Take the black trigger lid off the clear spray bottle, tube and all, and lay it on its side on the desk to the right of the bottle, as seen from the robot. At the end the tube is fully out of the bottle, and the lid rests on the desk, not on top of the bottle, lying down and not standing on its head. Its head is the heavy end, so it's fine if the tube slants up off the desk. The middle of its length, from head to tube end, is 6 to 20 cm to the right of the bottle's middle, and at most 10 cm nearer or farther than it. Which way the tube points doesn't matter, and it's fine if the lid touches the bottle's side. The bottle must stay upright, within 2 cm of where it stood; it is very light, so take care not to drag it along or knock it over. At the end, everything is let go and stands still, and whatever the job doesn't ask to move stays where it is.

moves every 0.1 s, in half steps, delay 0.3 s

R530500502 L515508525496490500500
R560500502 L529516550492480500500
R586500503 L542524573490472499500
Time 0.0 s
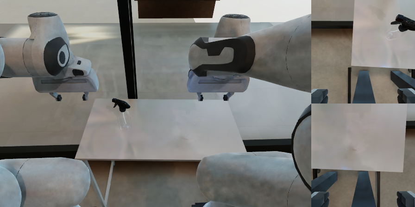C544 R554625384499600496600501504079e559536271 L429622381499600499600501505078e435536267

R602500504 L549534587486466499500
R606500504 L548544595482464497500
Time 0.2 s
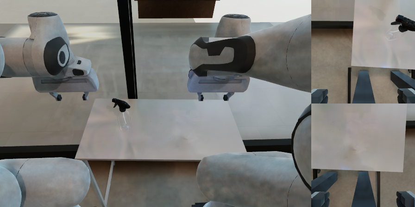C544 R555625384499600496600501503078e559536271 L429622381499600499600501507078e435535268

R602502506 L546546595480464497500
R600504508 L543546593480464497500
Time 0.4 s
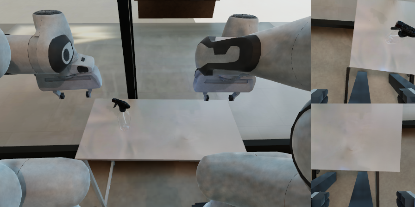C544 R561625384499600497600501503078e559536271 L432622385499600499599501514078e435534272

R600506510 L541544589482464497500
R599508512 L539542582482464495500
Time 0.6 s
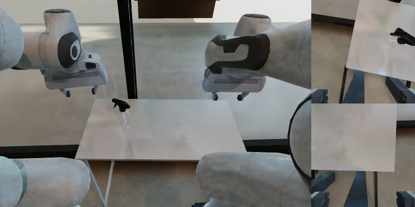C544 R568624384498600497600502502078e559536271 L435624390499600496597502523078e435531280

R572508510496496498500 L543542583480460495500
R546508509496496498500 L545546585478454497500
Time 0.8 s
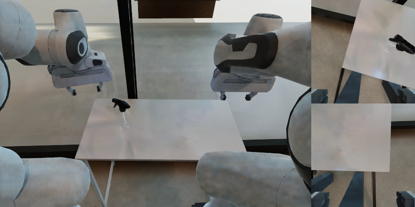C544 R575624384498600498600502502078e559536272 L438626396500600492595502531078e435530289

R521508509496496498500 L545548585476450497500
R512508507496494498500 L543550583476448497500
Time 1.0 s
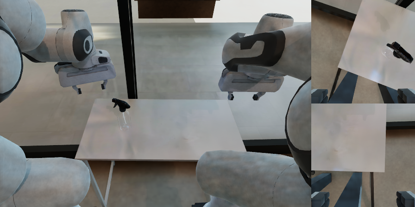C544 R582624384498600498600502502078e559535273 L441628402502599490592503539078e435529297

R510508505496494498500 L540550576476448495500
R508508504498494498500 L536550570476448495500
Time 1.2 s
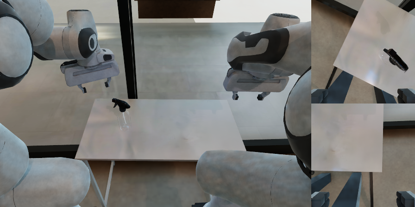C544 R585624384498600498600502502078e559535275 L444631407503599486587504549078e435529305

R508506504 L525538550480462497500
R506504504 L523536543480462497500
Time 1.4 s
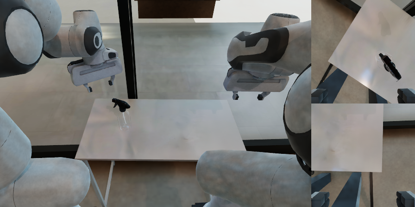C544 R585624384498600497600502502078e559534275 L447633412506598483580506560078e435530313

R504502502 L522534535482462497500
L520528529484468497500
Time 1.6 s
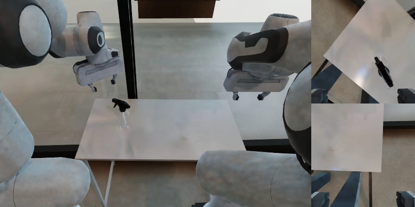C544 R585624385499600497600501503078e559534276 L449636417509597479572508568078e435532320

L519530525484468497500
L517530523484468497500
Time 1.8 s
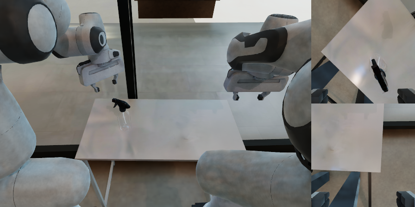C544 R586625385499600497600501504078e559534277 L451639420512596476564511576078e435534325

L515530521484468497500
L511526519486474497500
